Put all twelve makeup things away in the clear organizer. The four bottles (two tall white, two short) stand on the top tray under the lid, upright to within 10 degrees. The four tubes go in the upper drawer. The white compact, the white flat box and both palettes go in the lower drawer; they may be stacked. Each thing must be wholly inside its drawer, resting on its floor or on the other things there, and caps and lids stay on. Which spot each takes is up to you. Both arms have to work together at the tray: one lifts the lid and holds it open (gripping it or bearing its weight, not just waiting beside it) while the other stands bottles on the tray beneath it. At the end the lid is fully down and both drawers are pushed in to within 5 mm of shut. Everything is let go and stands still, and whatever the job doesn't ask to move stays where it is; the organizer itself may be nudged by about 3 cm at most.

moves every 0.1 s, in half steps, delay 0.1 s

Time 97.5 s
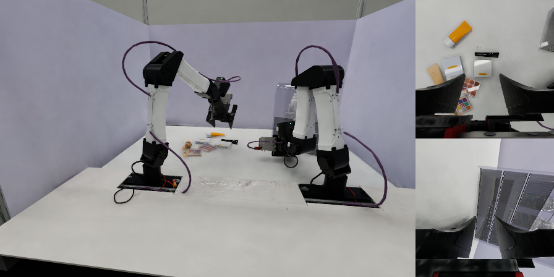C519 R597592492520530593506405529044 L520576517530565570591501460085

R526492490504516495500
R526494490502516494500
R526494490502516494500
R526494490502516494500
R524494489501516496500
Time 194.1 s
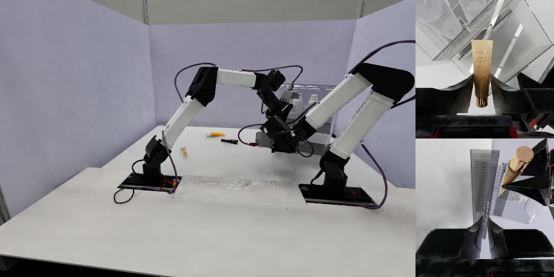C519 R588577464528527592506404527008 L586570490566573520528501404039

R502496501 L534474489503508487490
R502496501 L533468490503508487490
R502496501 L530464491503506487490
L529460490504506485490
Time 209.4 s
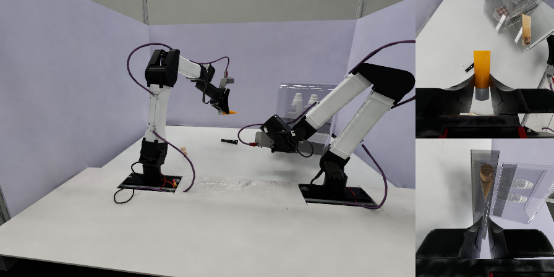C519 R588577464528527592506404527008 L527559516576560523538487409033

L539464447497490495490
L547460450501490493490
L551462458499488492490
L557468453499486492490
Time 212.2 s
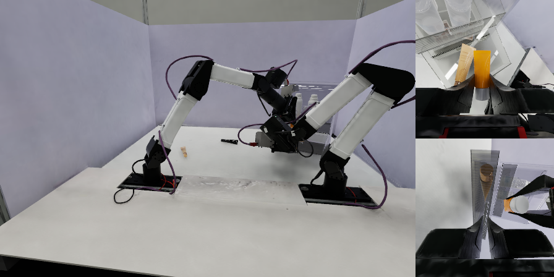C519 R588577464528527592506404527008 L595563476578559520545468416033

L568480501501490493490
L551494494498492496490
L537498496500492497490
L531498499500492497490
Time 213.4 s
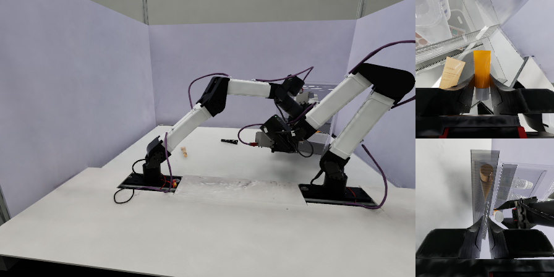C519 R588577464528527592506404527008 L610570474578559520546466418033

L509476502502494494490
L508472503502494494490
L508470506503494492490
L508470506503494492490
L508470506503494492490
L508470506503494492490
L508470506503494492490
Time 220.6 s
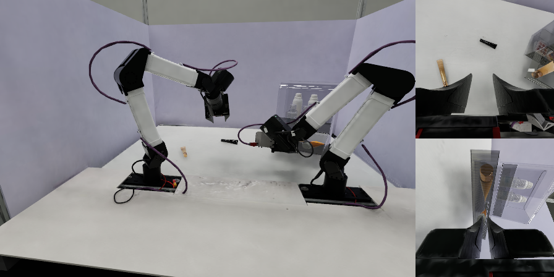C519 R588577464528527592506404527008 L511561491513553584599488493051

L380548507498472519500
L399538505499476517500
L402536504499476517500
L399542502498476519500
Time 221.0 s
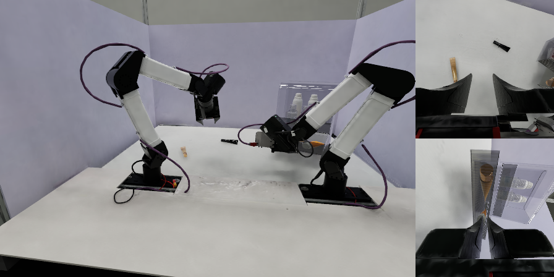C519 R588577464528527592506404527008 L499564493502553585599490503051

L382550504497472520500
L402542501496478518500
L406538502499480517500
L406540502498480519500
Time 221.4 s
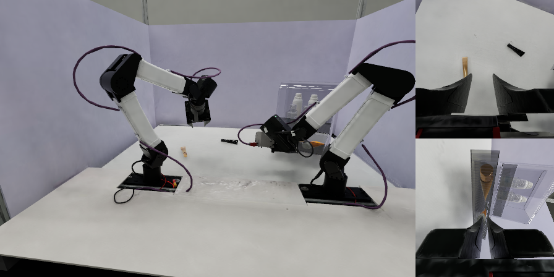C519 R588577464528527592506404527008 L487568494491553584599493515051

L395548504498478519500
L412540502498482519500
L438546502498488516500
L460550502497494513500
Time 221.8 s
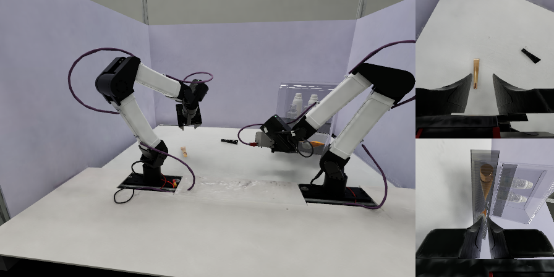C519 R588577464528527592506404527008 L477572496483552583597496523051

L466558501497496513500
L466560501496496512500
L472554500496496512500
L476546499497498510500
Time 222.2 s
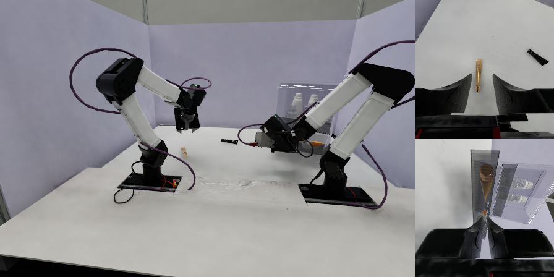C519 R588577464528527592506404527008 L475577497480551583597497525051

L478542498495498509500
L475544496494498511500
L475544496494498511500
L475546493491498511500
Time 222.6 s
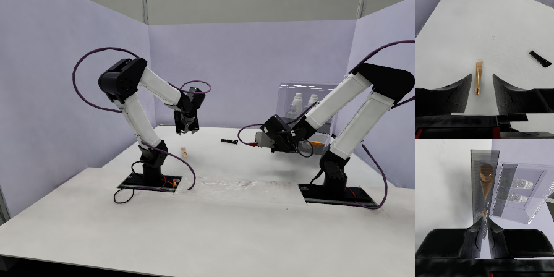C519 R588577464528527592506404527008 L474580498480550584597497525051

L477542490493500509500
L479534491493500509500
L480532487493500509500
L480530487491500511500
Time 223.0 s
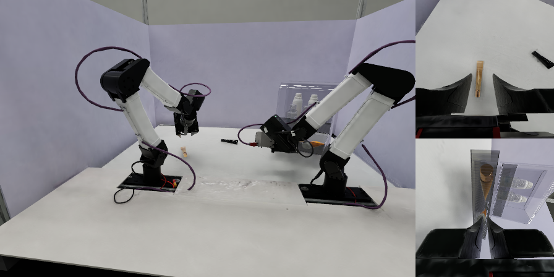C519 R588577464528527592506404527008 L474580499479550584597497526051

L480530487490500510500
L480532484490500510500
L481532485490500510500
L481532485490500510500
L481532485490500510500
L481532485490500510500
L481530485490500510500
L481528485491500508500
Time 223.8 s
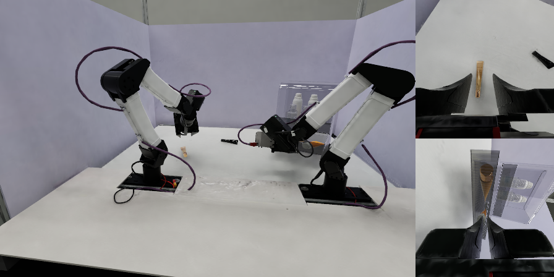C519 R588577464528527592506404527008 L473582498478551583597498526051

L486520489494500508500
L491514493495500506500
L492512494496500505500
L492510494
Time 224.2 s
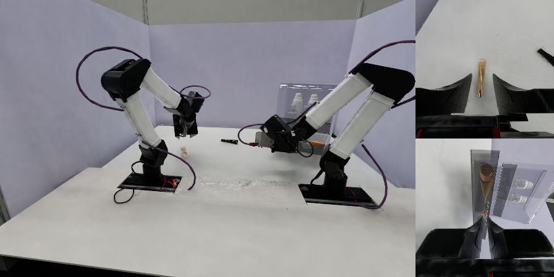C519 R588577464528527592506404527008 L473583498478551583597500526051

L492510494
L492510494
L492510494
L492510494
L492510494
L492508494
L495504496
L497502498
hold
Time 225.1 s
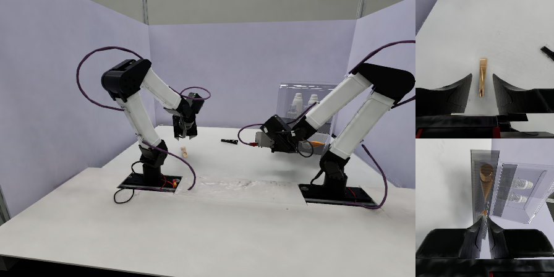C519 R588577464528527592506404527008 L472584497477552582597501526051

hold
L498526496491504498500
L499552492484508498500
L500574490480510497500
L506580489478512495500
L514562496488510493500
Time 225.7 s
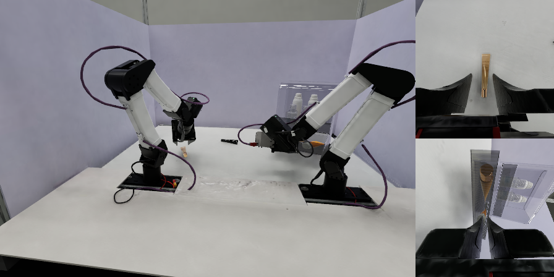C519 R588577464528527592506404527008 L470595494478561576597505523051

L516540502496508492500
L517522508503506492500
L514512511505504494500
L511506511505502494500
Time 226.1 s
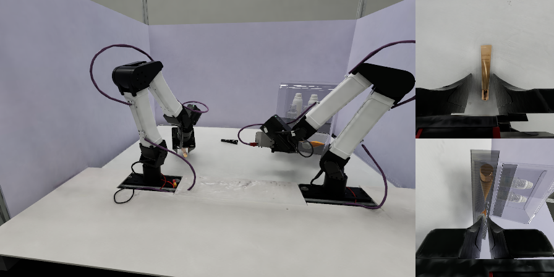C519 R588577464528527592506404527008 L471600495481562576598503521051

L508508506
L504508501500502497460
L502508497498502499460
L501508496497502500460
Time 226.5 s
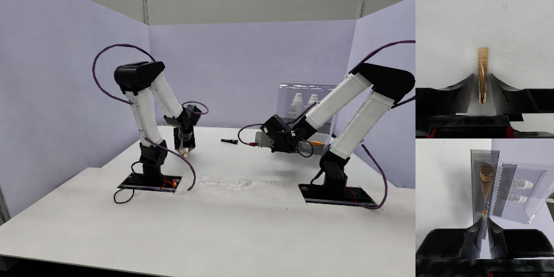C519 R588577464528527592506404527008 L472600496483561578598501521017

L499508494497500500483
L499508494497500500487
L499508494497500500490
L499508494497500500490
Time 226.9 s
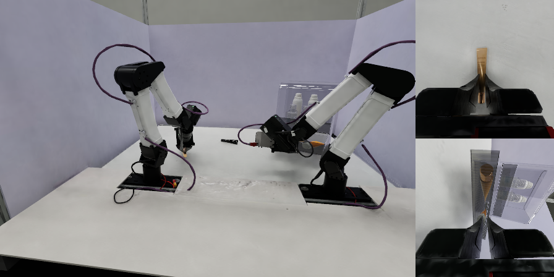C519 R588577464528527592506404527008 L472600496483561578598501521011

L499508494497500500490
L499470494
L502432494
L531404494496508499490
L564380502501516496491
L587400503499520494491
L592432494497522498491
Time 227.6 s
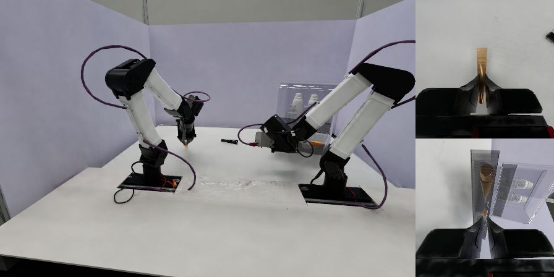C519 R588577464528527592506404527008 L479586496488560579599501514010

L584452490494520498491
L558466495497512498491
L564460500499512494491
L573452501502514491491
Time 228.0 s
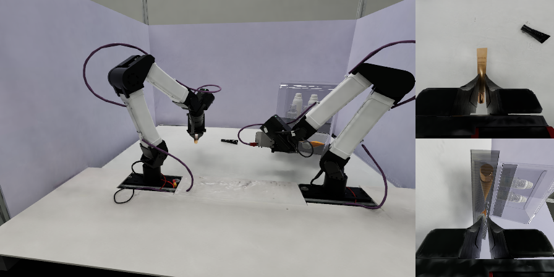C519 R588577464528527592506404527008 L489583494496563577600502504010

L593442505502518491491
L577448505505514491491
L576448504503514490491
L576450501502516491491
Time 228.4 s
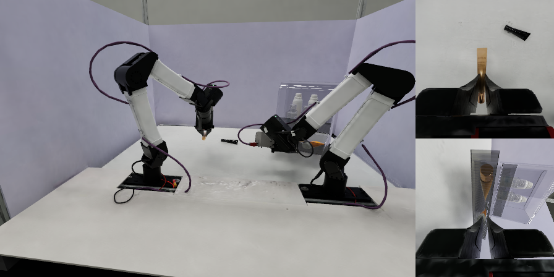C519 R588577464528527592506404527008 L499579494503563577600502495010

L593442502502520491491
L580448502503516490491
L580448499502518491491
L578450498502518491491
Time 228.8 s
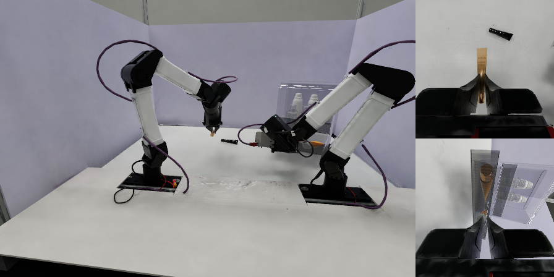C519 R588577464528527592506404527008 L511574494511563576599500486010

L594440500502522491491
L577448500502518491491
L579448496501520493491
L579448496502522494491
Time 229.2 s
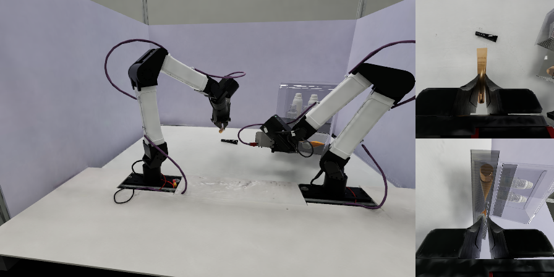C519 R588577464528527592506404527008 L520571494518563575598497478010

L595442496502526494491
L577448497502520494491
L579450491501522493491
L581452490501524493491
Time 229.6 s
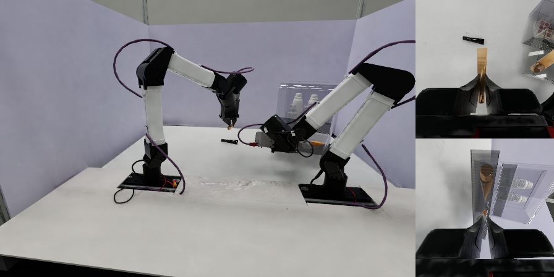C519 R588577464528527592506404527008 L532567494527564573595496469010

L598448489501528493491
L579452491501522493491
L582456483501526493491
L583458479501528493491
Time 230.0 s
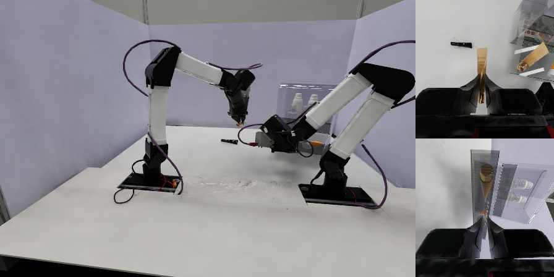C519 R588577464528527592506404527008 L542564493534564569592495460010

L599454479501532493491
L580458482501526493491
L583460476501528493491
L584464472499530492491
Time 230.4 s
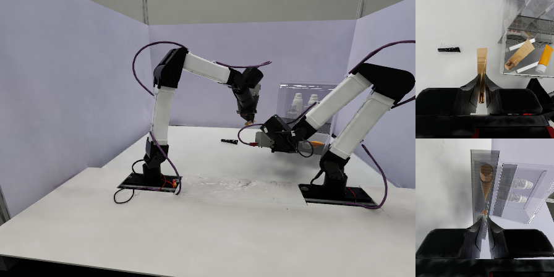C519 R588577464528527592506404527008 L553563491542564564586494450010

L600460470500534490491
L581462475500528490491
L583466469499532492491
L586464469499532492491
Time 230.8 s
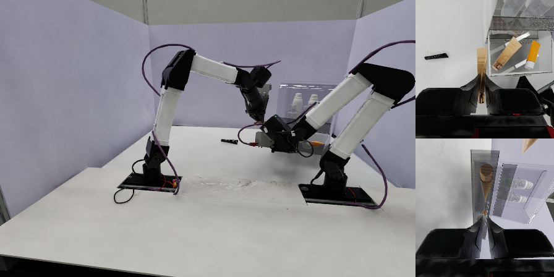C519 R588577464528527592506404527008 L564563488550565557579492440010

L603460467499536489491
L581464472500530490491
L580470464499532492491
L582468461499534492491
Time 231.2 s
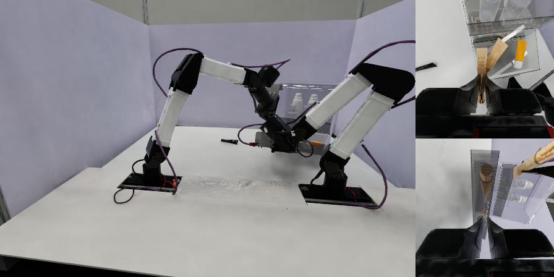C519 R588577464528527592506404527008 L576563485558566548570490429010

L599460461499538489491
L580462466500530490491
L577468461499532492491
L578470460499534492491
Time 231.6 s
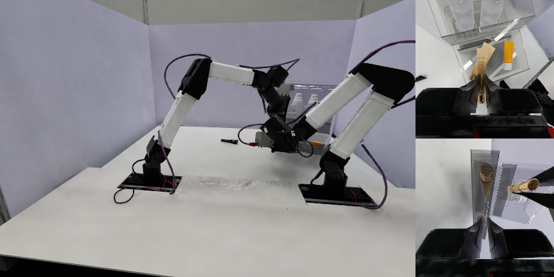C519 R588577464528527592506404527008 L586563483564565541562488422010

L588464460499536489491
L575466463499532489491
L554486471498524493491
L536494480499518494491
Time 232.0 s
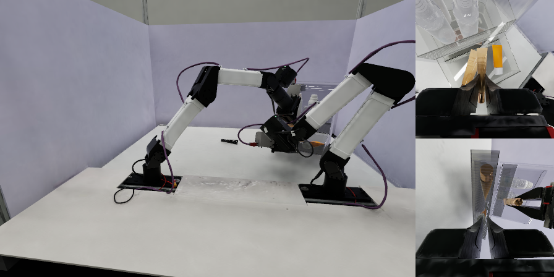C519 R588577464528527592506404527008 L597564480570564531551485415010

L530496491501514493491
L529492492501512493491
L532482495501512488491
L532472495503510487491
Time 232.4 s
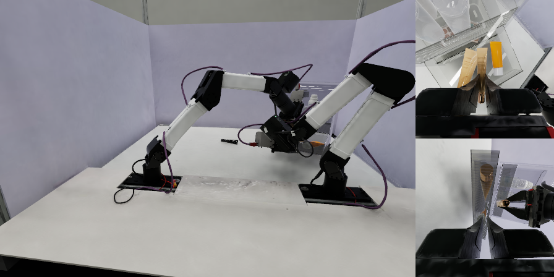C519 R588577464528527592506404527008 L599570479569567528548486414010

L531470496503510487491
L531466499504508485491
L533466500504508485491
L530466501504508485491
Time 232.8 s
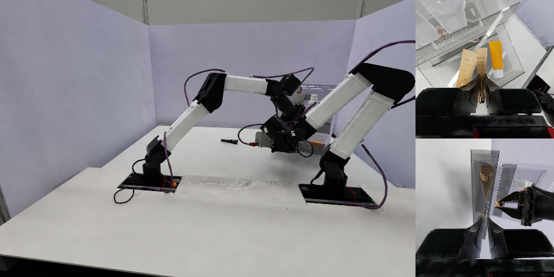C519 R588577464528527592506404527008 L600573479569567526547486413010

L528462500502506484491
L526456500502506484491
L524450501504506482491
L524450501504504482491
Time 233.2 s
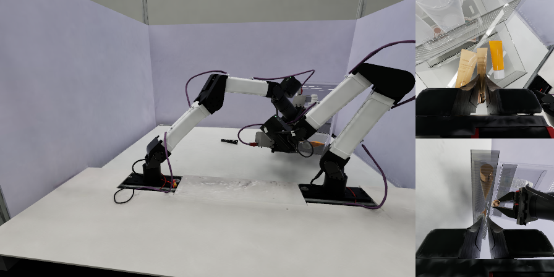C519 R588577464528527592506404527008 L601574479569568525546485412010

L524450501505504484491
L522452502504504485491
L522452502504504485491
L522452502504504485491
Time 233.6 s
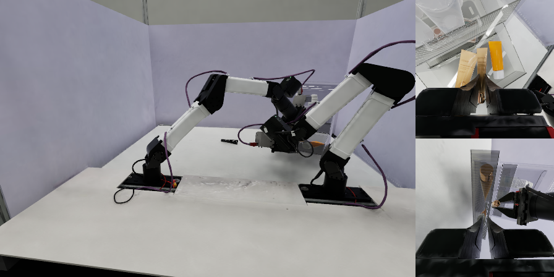C519 R588577464528527592506404527008 L601573479570567525546485412010

L520454501504504485491
L520456501504504485491
L520456501504504485491
L520456501504504485491
L520456501503504487491
L518456499503504487491
L517458501503504487491
L513466500503504490491
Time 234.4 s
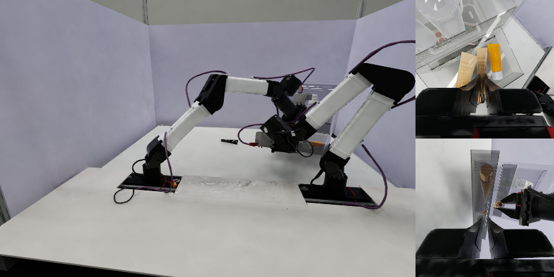C519 R588577464528527592506404527008 L602572479571565525545485412010

L513468500503504490491
L513470500503504490491
L513468500503504490491
L511470499502504491491
L511472499502502491491
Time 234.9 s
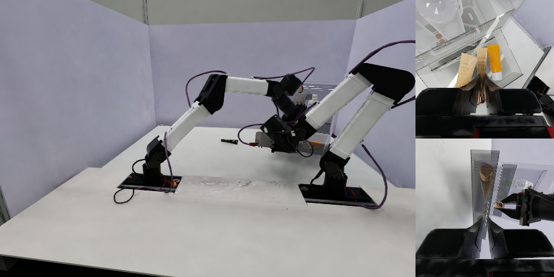C519 R588577464528527592506404527008 L603571479572565525545485412010

L511472499502502491491
L511470499502502491491
L510472500502502491491
L510472500502502491491
L513492503503510492491
L515512507505516494491
L515532504505516494491
L513554500502512494491
L510556497501508496491
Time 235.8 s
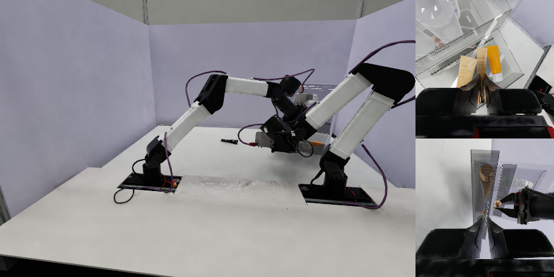C519 R588577464528527592506404527008 L603578480572565522541486410010

L514534496501506493491
L518504499504504488491
L518498499503504490491
L512500497502504491491
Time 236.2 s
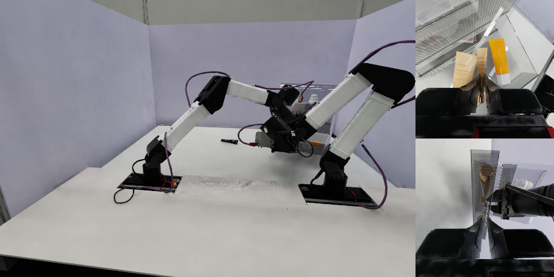C519 R588577464528527592506404527008 L603582480574564522540486409010

L509498495501504493491
L508498493501504496514
L505496494500504497512
L503496492500504497511
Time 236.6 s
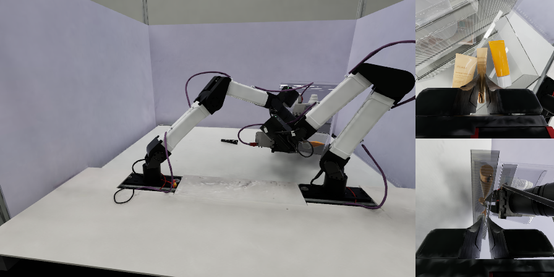C519 R588577464528527592506404527008 L604583480575562523539486409021

L503496492
L503496492
L503496492
L501456496
